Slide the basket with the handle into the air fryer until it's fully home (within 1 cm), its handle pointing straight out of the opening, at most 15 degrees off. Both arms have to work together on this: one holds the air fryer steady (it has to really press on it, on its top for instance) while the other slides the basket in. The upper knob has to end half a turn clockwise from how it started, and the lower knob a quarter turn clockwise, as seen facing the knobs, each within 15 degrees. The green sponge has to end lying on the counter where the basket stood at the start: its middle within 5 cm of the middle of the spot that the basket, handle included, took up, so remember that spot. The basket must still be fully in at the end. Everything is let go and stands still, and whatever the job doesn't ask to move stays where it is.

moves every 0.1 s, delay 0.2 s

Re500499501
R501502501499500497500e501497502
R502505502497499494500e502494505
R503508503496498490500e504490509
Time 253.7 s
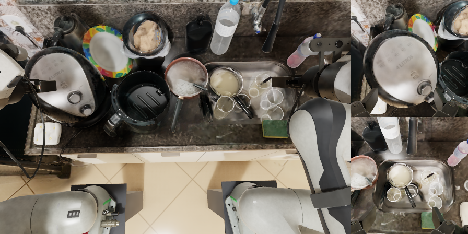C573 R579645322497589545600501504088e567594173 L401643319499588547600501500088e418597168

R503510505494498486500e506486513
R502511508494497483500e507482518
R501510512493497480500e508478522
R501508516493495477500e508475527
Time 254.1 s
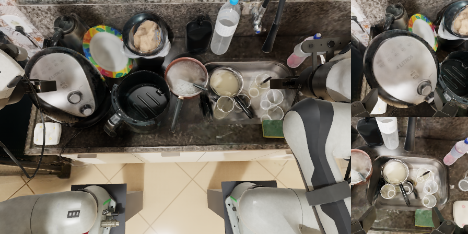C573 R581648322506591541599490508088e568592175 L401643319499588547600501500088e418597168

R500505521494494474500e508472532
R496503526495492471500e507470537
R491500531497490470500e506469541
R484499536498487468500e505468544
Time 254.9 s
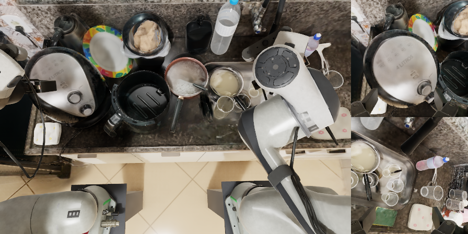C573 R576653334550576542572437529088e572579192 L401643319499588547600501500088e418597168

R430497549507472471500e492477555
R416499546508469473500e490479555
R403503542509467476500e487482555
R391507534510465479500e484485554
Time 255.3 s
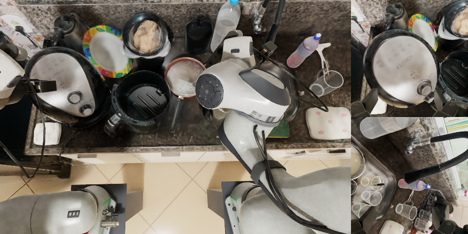C573 R558652346557555562538416539088e570572205 L401643319499588547600501500088e418597168

R380512525510463482500e482488553
R372517514510461485500e479491551
R367522502509459489500e478494549
R364525489507459492500e477497546
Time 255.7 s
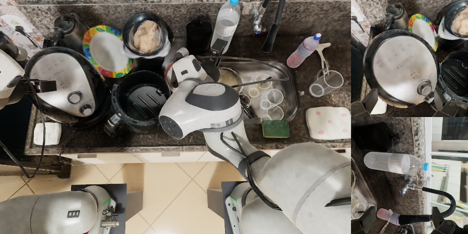C573 R525656353538536585502407538088e566569219 L401643319499588547600501500088e418597168

R365528475506459494500e476499543
R369530463504460496500e475501540
R374531452503461498500e474503537
R383531444501463500500e474505534
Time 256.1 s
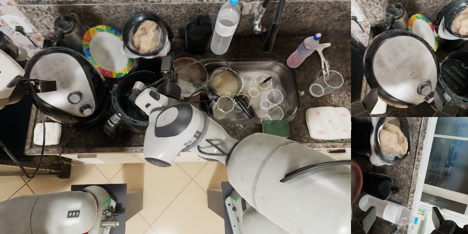C573 R486664345500527596479406526088e559568230 L401643319499588547600501500088e418597168

R393530438500465502500e475506530
R404528435499467503500e476507527
R415525434498470503500e478507523
R427522437497474503500e480507520
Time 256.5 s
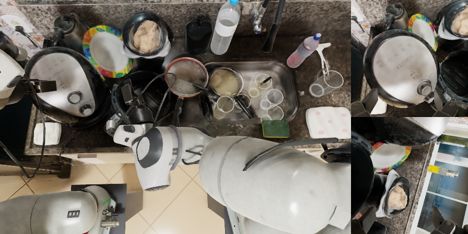C573 R454674326464526590470406515088e553569239 L401643319499588547600501500088e418597168

R439518442497477503500e483506517
R451513451497481503500e486506514
R463509463497486503500e489505511
R475505477498491503500e493503508
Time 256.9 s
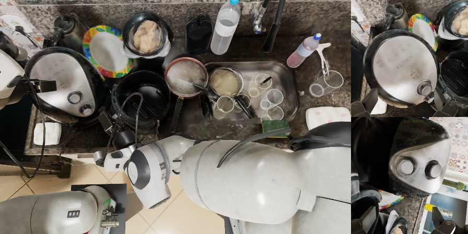C573 R435681307443527577468406509088e547571243 L401643319499588547600501500088e418597168

R484501488498494502500e496502505
R489498494499496502500
R492497497499498502500
R493496498
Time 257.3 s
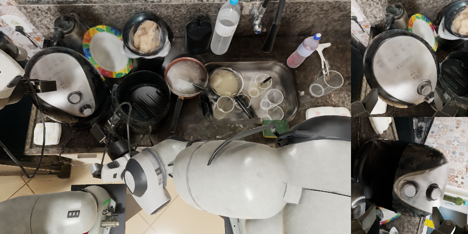C573 R431683301437528573468406508088e545571245 L401643319499588547600501500088e418597168

R493496498
R493497498
R494497499
R496499500
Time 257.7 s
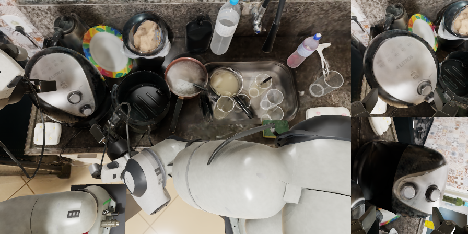C573 R430682301437527573468405508088e545571245 L401643319499588547600501500088e418597168

hold
hold
hold
hold
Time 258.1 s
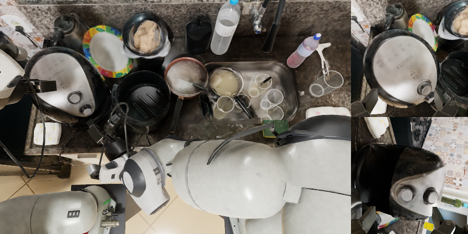C573 R429682301436527572469405509088e545571245 L401643319499588547600501500088e418597168

hold
hold
hold
R500499500500499500480 L497504506501508499460
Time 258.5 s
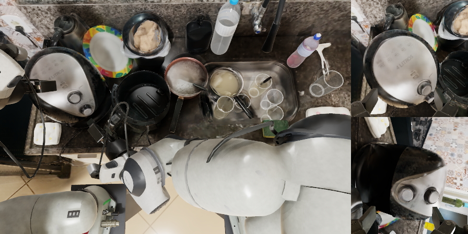C573 R429682301436527572469405509088e545572246 L401643319499588547600501500088e418597168

R501499500500500500480 L494508512502515499460
R501499500500500500481 L492512518502522498460
R501499500500500500495 L493515522502525497460
L495516524502526497460
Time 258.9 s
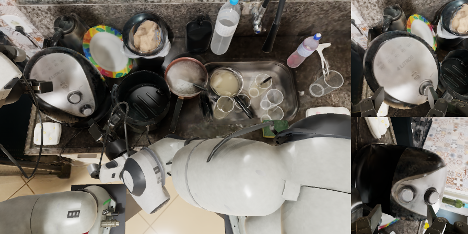C573 R429682301436528572469405509068e545572246 L399644320504587549599501490056e415596169

L495516525502527498460
R493502509 L493513526502527499465
R486506518 L491511526503527500481
R479510527 L490509527503526500493
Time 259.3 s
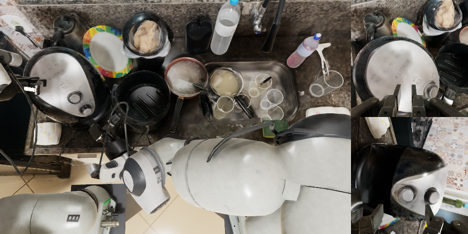C573 R429682301436528571469405509068e545572247 L397650325520585548593498464008e404591174

R475516532 L489510527502526500500
R475519532 L489510527502526500500
R476519529 L488511527502526500500
R480517523 L489513526502526500500
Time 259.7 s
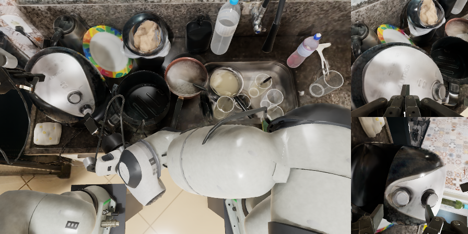C573 R423683308435527571471405510068e542574252 L394654331534583544581499441000e392587182

R484513517502500497500 L490513524501525500500
R490509511503500497500 L493509518500519500500
R494506507503500498500 L496509513500513500500
R497504504503500498500 L498508509500509500500
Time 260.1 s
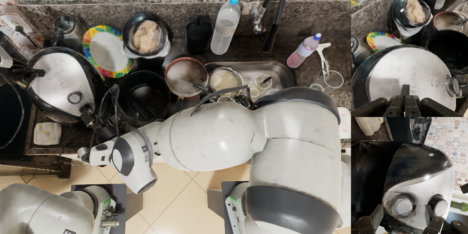C573 R418686313435528571471405511068e539578259 L391659337544582538565500424000e382584192

R499502503504500498500 L500509505500507500500
R500502503504500498500 L500505504500505499500
R500502503504500498500 L500504504500503499500
R500503502503500498500 L501504504
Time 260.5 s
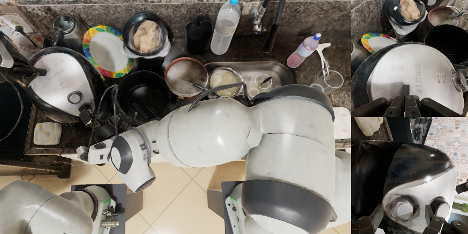C573 R417686314435528571471405511068e538578261 L390662338545582535560500420000e379583197

R500503501 L501505505
R499502500 L501508505
L501511505
R498499499500500500460 L502511504
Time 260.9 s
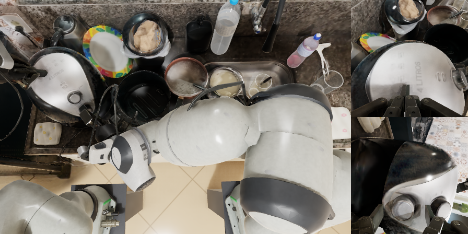C573 R418687314436527571469405509068e537579261 L390662338546582535560500420000e379583197

R499499499500500500460 L502511504
R500499500500500500460 L502511504
R501499500500500500460 L502511504
R501499501500500500462 L502511504
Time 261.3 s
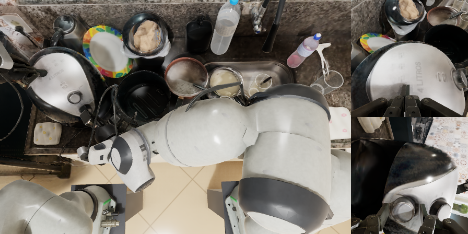C573 R417687314435527571469405508039e537579261 L390662338546581535560500420000e378583198

R500498501500500500465 L502511503
R500498501500500500465 L502511503
R500498501500500500465 L502511503
R500498501 L502511503
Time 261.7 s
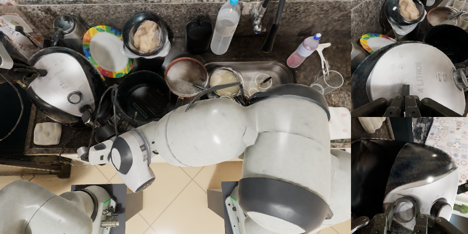C573 R417688314435527571469405508036e537579261 L390662338546581535560500420001e378583198

R500498501 L502511503
R500498501 L502511503
R500498501 L502511503
R500498501486506516490 L502511503
R500498501471512533490 L502511503
R500498501459518546490 L502511503
R500498501454520553490 L502511503
R500499501452521555490 L502511503
R500499501451521556490 L502511503
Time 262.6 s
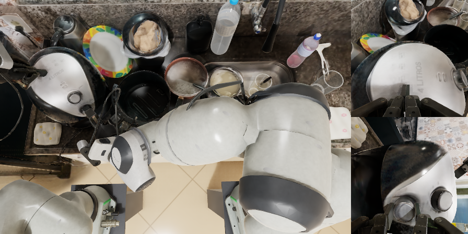C573 R417687314436528571507409541036e538579263 L390662338546581535560500420001e378583198

R500499501451521556490 L502511503
R500499501451521557490 L502511503
R500500500466515541490 L502511503
R500500500481509525490 L502511503
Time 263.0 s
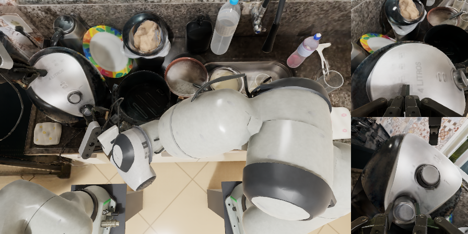C573 R417687314436529571558458570036e539580266 L390662338546581535560500420001e378583198

R500500500492505512490 L502511503
R500500500496503507490 L502511503
R500500500497502505490 L502511503
R500500500498502505490 L502511503
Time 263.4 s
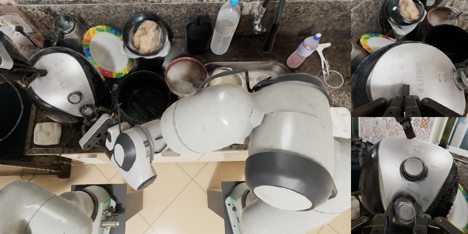C573 R418687314435529571568479570036e540581268 L390662338546581535560500420001e378583198

R500500500499501504490 L502511503
L502511503
L502511503
L502511503
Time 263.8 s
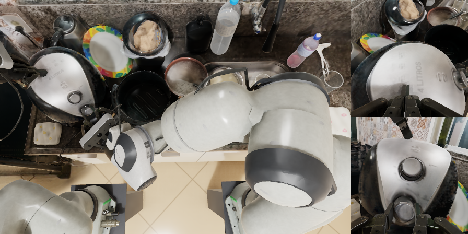C573 R418687314435527571570483569036e540581269 L390662338546581535560500420001e378583198

L502511503
L502511503
L502511503
R500500500500500499533 L502511503
R500500500500500499533 L502511503
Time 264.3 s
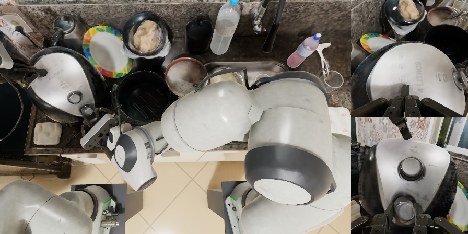C573 R418687314435527572570484569036e540581269 L390662338546581535560500420001e378583198

R500500500500500499533 L502511503
R500501499500499499526 L502511503
R500503497499499499514 L502511503
R501504496 L502511503
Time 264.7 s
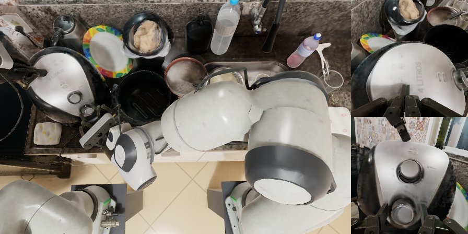C573 R417686315436526572571484569067e540581269 L390662338546581535560500420001e378583198

R501504496 L502511503
R501504497 L502511503
R500503497 L502511503
R500502497 L502511503
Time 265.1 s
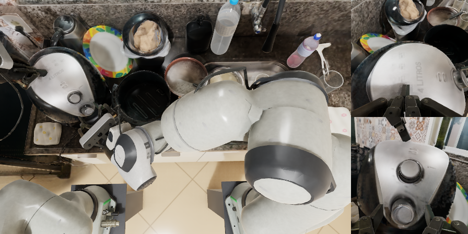C573 R417687315436526572571484569069e540581270 L390662338546581535560500420001e378583198

L502511503
L502511503
L502511503
R507496492506498494500 L502511503
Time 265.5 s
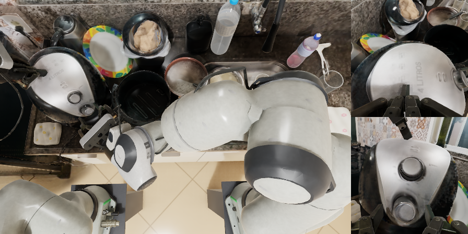C573 R417687314435527571570484570069e540581270 L390662338546581535560500420001e378583198

R514493485511496488500 L502511503
R518490482514493483500 L502511503
R520485481516492480500 L502511503
R519479487516491479500 L502511503
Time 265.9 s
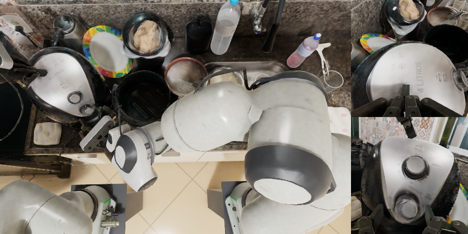C573 R418688311434528570565474571069e541580268 L390662338546581535560500420001e378583198

R517476492516491479500 L502511503
R514476498515491479500 L502511503
R513478503515491479500 L502511503
R511480507514491479500 L502511503
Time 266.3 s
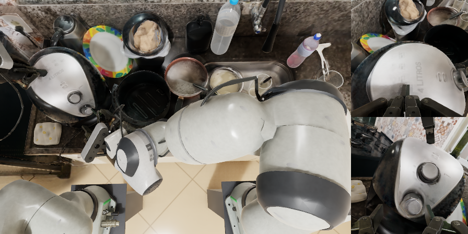C573 R420685307432532566548452574069e543576261 L390662338546581535560500420001e378583198

R507480509513491479500 L502511503
R503479510512490479500 L502511503
R500478510512490479500 L502511503
R499478510511490479500 L502511503
